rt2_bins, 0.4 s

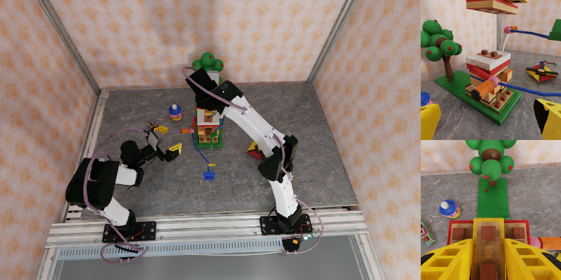R 419 -21 283, 70 1 -71, -3 -100 -5, 31. L 330 133 152, 59 -80 -2, -80 -59 -1, 92. Camera -175 4 956, 52 -3 -85, -5 -100 0

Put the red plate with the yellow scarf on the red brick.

0 138 131 98 118 138 127 255 128 128 128 128 128 128 1
